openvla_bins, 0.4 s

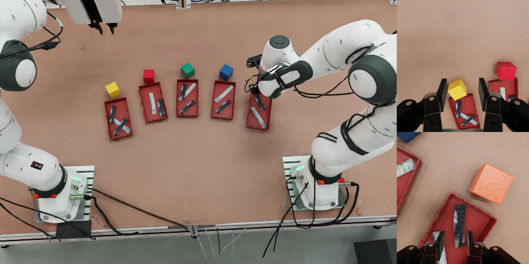R 284 -174 1316, 2 38 92, 95 -31 11, 37. L -390 -430 1241, 0 40 92, 100 -4 1, 45. Camera 1214, 0 -40 -92

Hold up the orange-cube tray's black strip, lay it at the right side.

128 129 128 128 128 128 109 128 128 128 128 128 128 131
